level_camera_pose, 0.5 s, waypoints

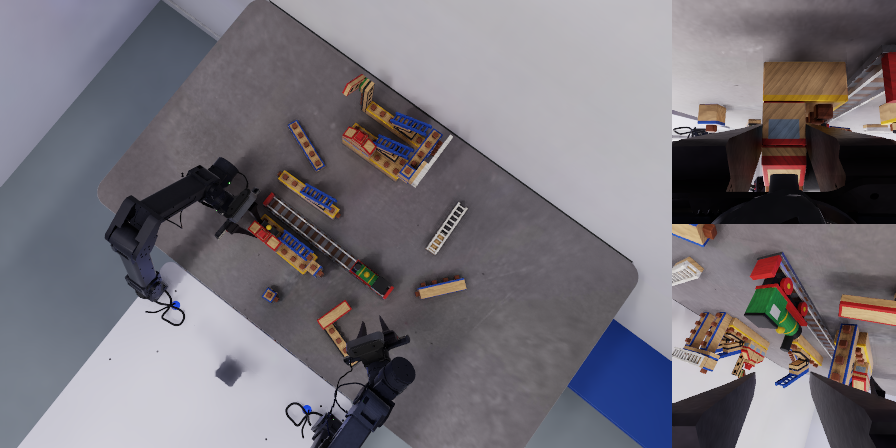R 80 1362 -68, -9 60 80, -88 33 -34, 44. L -225 1471 178, 66 53 -53, 63 0 78, 31. Camera 1526, -1 99 13, 100 1 0
R520841233491560580412533466044 L444868295566553447563500578031

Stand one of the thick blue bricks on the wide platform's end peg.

R530838222518559579411544488044 L447866297569550448561498579000
